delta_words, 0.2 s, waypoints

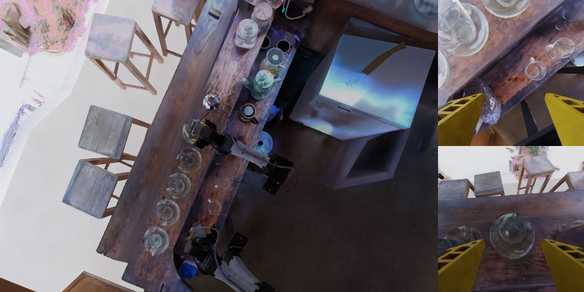R -105 1328 146, -63 71 31, 45 0 89, 87. L -86 1349 -356, -18 91 37, 88 -1 47, 94. Camera 1590, 0 100 6, 100 0 0

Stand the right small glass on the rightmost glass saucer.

done
